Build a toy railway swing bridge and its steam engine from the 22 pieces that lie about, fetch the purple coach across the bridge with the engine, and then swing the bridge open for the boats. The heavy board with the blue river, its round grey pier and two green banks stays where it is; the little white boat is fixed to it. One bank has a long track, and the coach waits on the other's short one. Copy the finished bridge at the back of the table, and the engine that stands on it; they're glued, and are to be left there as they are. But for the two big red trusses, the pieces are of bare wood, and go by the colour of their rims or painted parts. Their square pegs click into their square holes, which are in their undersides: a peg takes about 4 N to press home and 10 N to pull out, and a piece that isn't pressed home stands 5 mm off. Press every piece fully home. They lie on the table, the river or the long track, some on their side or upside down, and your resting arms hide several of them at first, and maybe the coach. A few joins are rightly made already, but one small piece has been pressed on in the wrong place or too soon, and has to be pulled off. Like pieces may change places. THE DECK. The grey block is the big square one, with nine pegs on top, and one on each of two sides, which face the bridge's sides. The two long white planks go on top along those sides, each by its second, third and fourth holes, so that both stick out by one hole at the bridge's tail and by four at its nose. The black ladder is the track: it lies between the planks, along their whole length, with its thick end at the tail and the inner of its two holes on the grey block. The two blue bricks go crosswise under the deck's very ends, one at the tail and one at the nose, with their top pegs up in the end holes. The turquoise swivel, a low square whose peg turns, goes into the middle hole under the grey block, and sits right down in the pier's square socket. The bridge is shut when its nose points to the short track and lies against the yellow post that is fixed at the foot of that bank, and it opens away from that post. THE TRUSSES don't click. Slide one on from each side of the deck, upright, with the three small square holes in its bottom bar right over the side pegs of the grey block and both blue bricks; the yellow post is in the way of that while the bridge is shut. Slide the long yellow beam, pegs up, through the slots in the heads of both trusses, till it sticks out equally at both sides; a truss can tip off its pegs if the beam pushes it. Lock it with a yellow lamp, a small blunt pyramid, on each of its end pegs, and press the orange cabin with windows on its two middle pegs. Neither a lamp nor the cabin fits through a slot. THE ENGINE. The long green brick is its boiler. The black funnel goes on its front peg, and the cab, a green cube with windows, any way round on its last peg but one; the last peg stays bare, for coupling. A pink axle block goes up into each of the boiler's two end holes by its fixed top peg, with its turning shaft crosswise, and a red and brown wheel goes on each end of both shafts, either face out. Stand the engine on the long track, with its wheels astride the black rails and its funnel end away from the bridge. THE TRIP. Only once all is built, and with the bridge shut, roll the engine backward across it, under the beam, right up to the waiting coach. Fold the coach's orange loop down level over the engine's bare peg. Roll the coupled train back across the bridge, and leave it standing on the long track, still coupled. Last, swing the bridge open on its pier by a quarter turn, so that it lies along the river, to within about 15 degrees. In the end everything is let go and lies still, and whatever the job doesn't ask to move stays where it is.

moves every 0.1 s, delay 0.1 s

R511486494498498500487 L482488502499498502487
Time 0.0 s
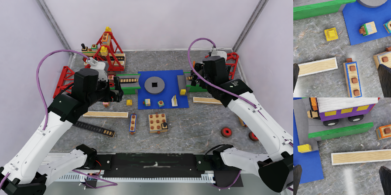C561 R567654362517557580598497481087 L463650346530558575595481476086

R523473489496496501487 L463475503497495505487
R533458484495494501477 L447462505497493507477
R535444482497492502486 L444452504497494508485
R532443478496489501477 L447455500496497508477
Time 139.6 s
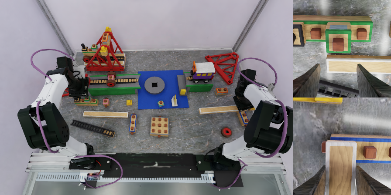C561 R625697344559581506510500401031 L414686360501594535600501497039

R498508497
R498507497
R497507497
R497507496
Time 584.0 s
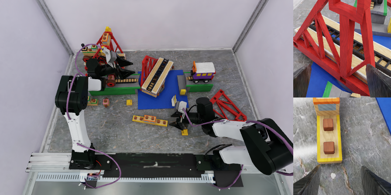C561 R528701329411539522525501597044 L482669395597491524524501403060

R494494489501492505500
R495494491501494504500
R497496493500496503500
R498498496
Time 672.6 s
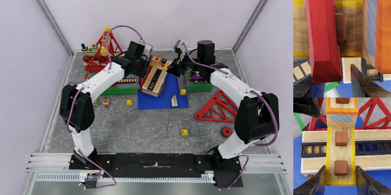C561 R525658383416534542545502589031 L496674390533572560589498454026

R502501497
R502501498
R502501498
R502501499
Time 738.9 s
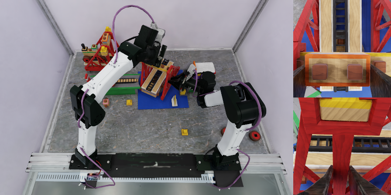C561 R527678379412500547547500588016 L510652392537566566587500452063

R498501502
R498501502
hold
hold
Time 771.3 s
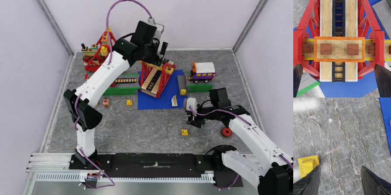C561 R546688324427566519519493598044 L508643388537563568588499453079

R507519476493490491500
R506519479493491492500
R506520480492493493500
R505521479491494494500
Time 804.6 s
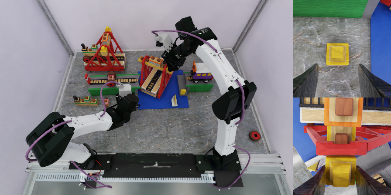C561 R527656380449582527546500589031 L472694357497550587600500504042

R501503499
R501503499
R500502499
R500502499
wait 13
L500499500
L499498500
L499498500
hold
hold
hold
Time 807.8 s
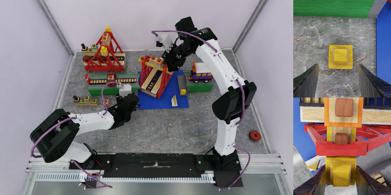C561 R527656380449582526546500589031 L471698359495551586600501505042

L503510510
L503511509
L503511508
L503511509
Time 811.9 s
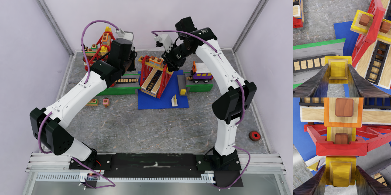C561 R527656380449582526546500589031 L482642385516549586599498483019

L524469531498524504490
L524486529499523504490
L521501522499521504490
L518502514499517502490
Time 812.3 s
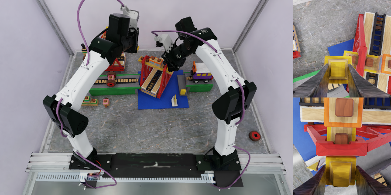C561 R527656380449582526546500589031 L488632398529549582594500466019

L513502507500513500490
L509501501502509499490
L506501499503506498490
L505504500503505498490
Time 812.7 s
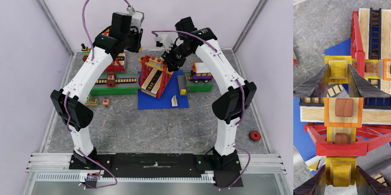C561 R527656380449582526546500589031 L491637402536552577590502457019

L504499499503504497490
L504489500505503496490
L503485501506503495490
L503486500506502496490
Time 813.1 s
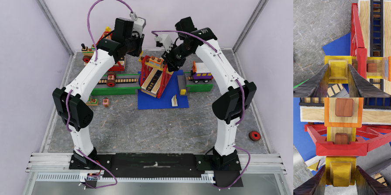C561 R527656380449582526546500589031 L491643402537555575589502455019

L502488499506502496490
L502483498506502496490
L502479498506502496490
L502473498507502495490
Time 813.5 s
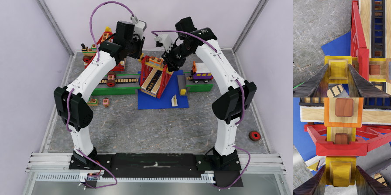C561 R527656380449582526546500589031 L492647403537555575589502454019

L502473497507502495490
L501473497506502495490
L501474496506502496490
L501476497505502496490
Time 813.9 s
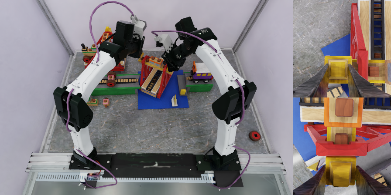C561 R527656380449582526546500589031 L492646403538554575589502454019

L500482498504501497490
L501491500
hold
L501505501
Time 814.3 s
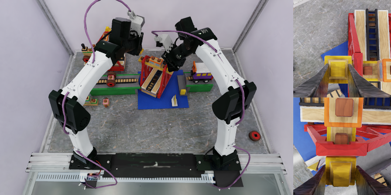C561 R527656380449582526546500589031 L492639402541548577588501453019

L500505501
L500505501
L500505501
L500504501
L500504501
L500504501
L500504501
L500504501
L500504501
L500504501
L500503501
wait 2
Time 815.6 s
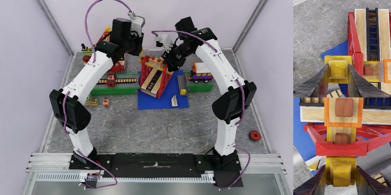C561 R527656380449582526546500589031 L492641402541549577588501453019

hold
hold
hold
hold
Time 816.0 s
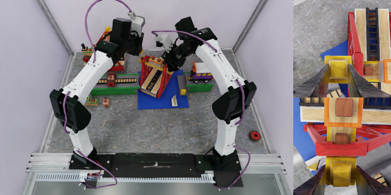C561 R527656380449582526546500589031 L492640402541549577588501453019

hold
L502504499
L503508498500501499490
L503508498
L504512497
L504511497
L505508497
L505505497
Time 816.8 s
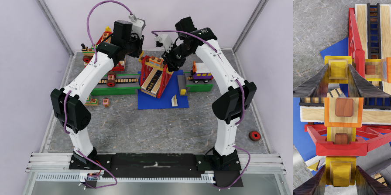C561 R527656380449582526546500589031 L492644402540551576588501453019

L505502497502501498490
L506503496502501498490
L506503496
L505501496502501498490
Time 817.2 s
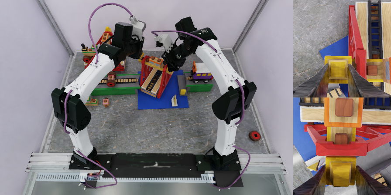C561 R527656380449582526546500589031 L492647402540552576588501453019

L505498495502501498490
L505497495502501498490
L505497494
L505497494
L505497494
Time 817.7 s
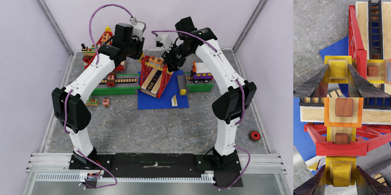C561 R527656380449582526546500589031 L492647402540551576588501453019

L503497495
L502497496
L503497496
L502497497
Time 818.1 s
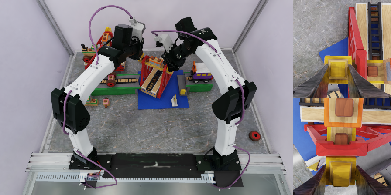C561 R527656380449582526546500589031 L492647402540550577588501453019

L502497498
L500498499
hold
hold
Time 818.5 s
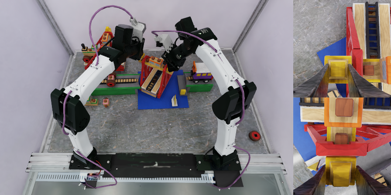C561 R527656380449582526546500589031 L493647401541550576588500453019

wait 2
R499500501
R498500501
R497500501
R497500501
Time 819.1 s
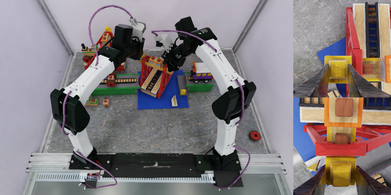C561 R527656380449582527546500589031 L493647401541550577588500453019

R496500501
R495500501
R495500500
R497500500
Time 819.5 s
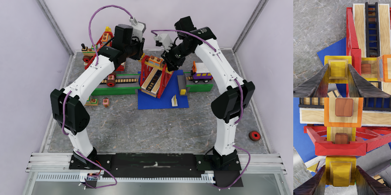C561 R526656381449582526546500589031 L493647401541550577588500453019

R498500500
R498500499
R498500499
R498500499
R498500500
hold
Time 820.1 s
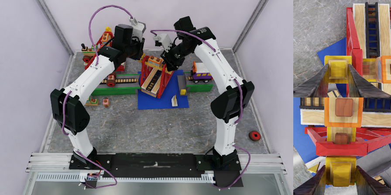C561 R526656381449582526546501589031 L493647401541550577588500453019

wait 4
L500502500
L500503500
L500504500
L500502500
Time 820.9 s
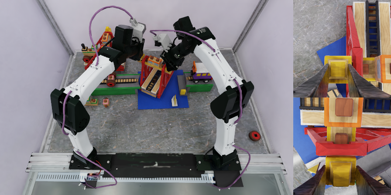C561 R525656381449582526546500589031 L493648401541550576588500452019

L500502500
L500500500
hold
hold
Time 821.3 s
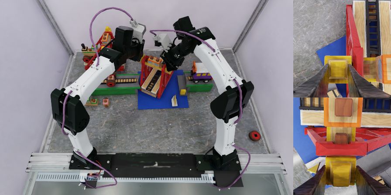C561 R525656381450582526547500589031 L493649401541550576588500452019

hold
hold
L500502500
L500505500
L499514498497500502490
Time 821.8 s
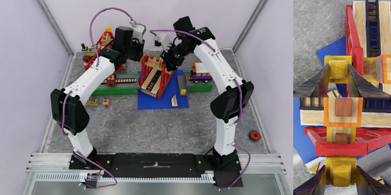C561 R525656381450582526547500589031 L493649401541550576588500452019

L497523495494500503490
L496530493491500505490
L495536491489500506490
L495540490487500507490
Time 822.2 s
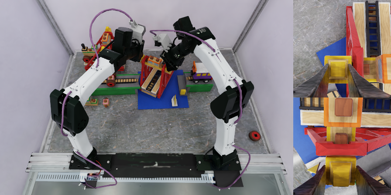C561 R525656381450582526547500589031 L493649401541549577588500452019

L494540490487500507490
L494544489486500507490
L493546488485500508490
L493549487484500508490
L493551486483500509490
L493553485483500509490
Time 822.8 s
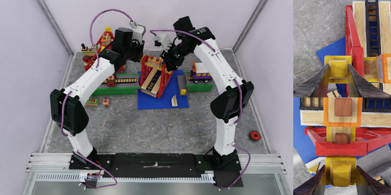C561 R525656381449582526547500589031 L493650401541549577588500452019

L493556484482500510490
L492556485482500510490
L491555485482500510490
L491555485482500510490
L491555485482500509490
L492555485482500509490
L492555485482500509490
L493554484482500509490
L493553484482500509490
L493551485483500509490
L492551485483500509490
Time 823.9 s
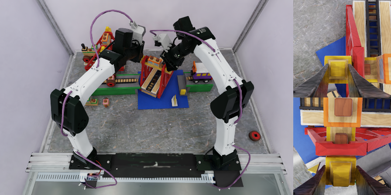C561 R525656381450582526547500588031 L493650401541549577588500453019

L494537489487500507504
L496523493492500504500
L498510497496500502508
L500497500500500500500
L500498500500500500514
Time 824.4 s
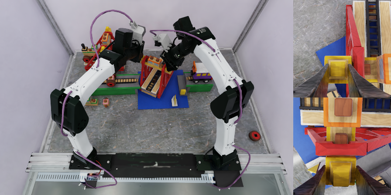C561 R525656381450582526547500588031 L493650401541549577588500453019

L500498500500500500511
L500498500500500500508
L501496501
L501495501
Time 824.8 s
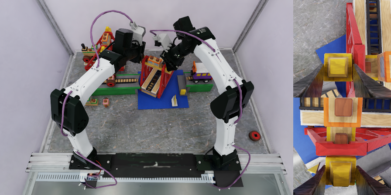C561 R525656381450582527547500588031 L493651401541550576588500453030

L501495501
L499490498
L497484494
L493473487
L489462480
L490462481
L493463486503500498500
L497464494506500497500
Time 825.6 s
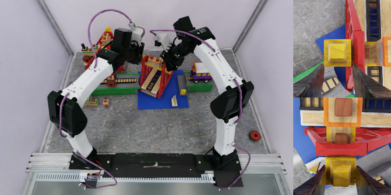C561 R525656381449582526547500589031 L491650396540555574588500453030

L499468498507500497500
L500469499507500497500
L500468500508500496500
L500469501508499496500
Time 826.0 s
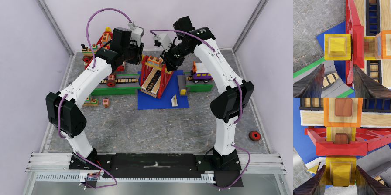C561 R525656381449582526547500589031 L490649395540555573588500452030

L500474501506499497500
L501483503505499498500
L501495504
L501506503
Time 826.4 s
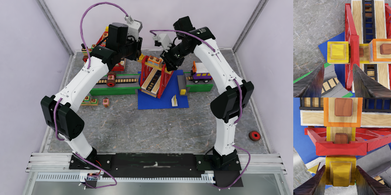C561 R525656381449582526547500589031 L490640395542549577588500452030

L500508502
L501508502
L501509501
L500509501
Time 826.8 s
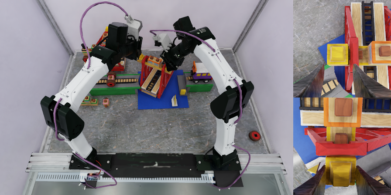C561 R525656381449582526547500589031 L490639395542548577588500452030

L499509501
L499509501
L499507501
L499506501
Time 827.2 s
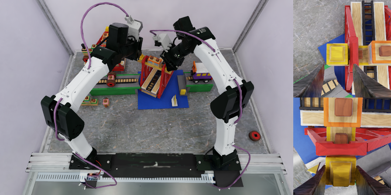C561 R525656381449582526547500589031 L490640395542548577588500453030

L500505501
L500505501
L500503501
L500503501
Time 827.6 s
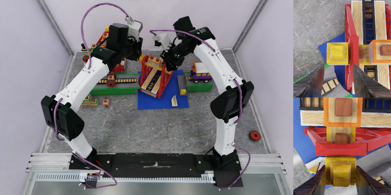C561 R525656381449582526547500589031 L490640395541548577588500453030

L500503501
L500502501
hold
hold
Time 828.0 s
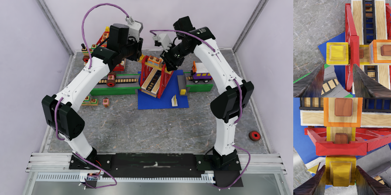C561 R525656381449582526547500589031 L490641396541549577588500453030

hold
hold
R500500500500500500508
hold
R500500500500500500525
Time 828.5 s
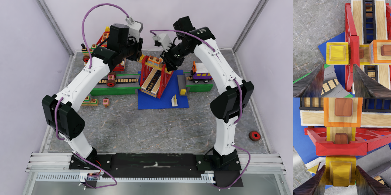C561 R525656381449582527547500589031 L490641396541549577588500453030

R500500500500500500525
R500500500500500500519
hold
hold
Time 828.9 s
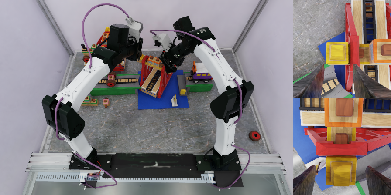C561 R525656381449582527547500589055 L490641396541549577588500453030

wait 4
R506488498
R512476496
R518470485
R524473473
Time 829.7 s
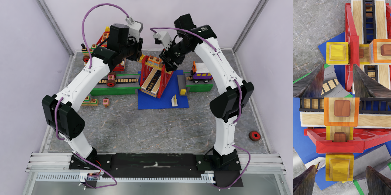C561 R526651382449581529547498588055 L490641396541549577588500453030

R526490459497498497500
R525494451500496497500
R519501451509492495500 L499495489
R513506461519489495500 L497490480502500499500
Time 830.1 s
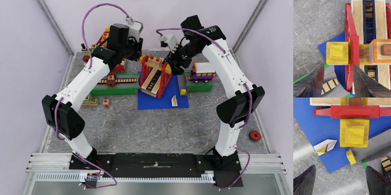C561 R533651371451584524547502588055 L490641396541549577588500453030

R509515473525487493486 L508493471505500498523
R505519481529486491486 L519493464508499496523
R503520491530486491477 L530489465513499493535
R504521495531487490486 L535486470515498490520
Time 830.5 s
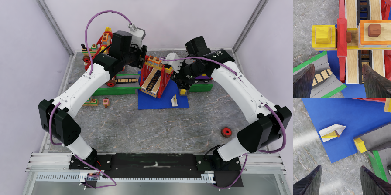C561 R537659357453583531535486592040 L494645387542550576587502451055

R503509503525491493490 L521485484513496491513
R502510503526492493486 L516486499511495491500
R501512503527491493487 L515487510510495491500
R501523497528490491481 L513493521508495493500
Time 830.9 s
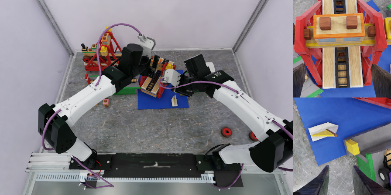C561 R538667354455579542523465591021 L504645380545540580587502450071

R500524497529490490490 L514503528505496496500
R496521505532491491488 L512508523502497498500
R495521509533492491500 L507501515502498498500
R492520513533493491500 L503487507504499496500
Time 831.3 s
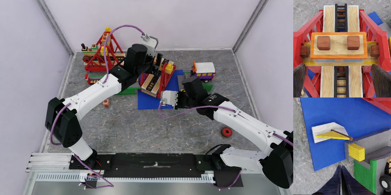C561 R538680348456574552508446584000 L507649386543539581588502452071

R490519517534493492500 L501478505506499495500
R486516522534495493500 L501479504505499495500
R484518526533496494500 L500481503504499496500
R483511533527498496500 L500483502504499496500
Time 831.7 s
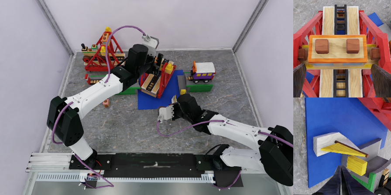C561 R535693349457565563493428569000 L508649387544537582588501452071

R484501540521500500500 L499485502503499497500
R483490545517502504500 L498490501502499498500
R484487542514502505500 L498492500
R486486538512502505500 L498494499
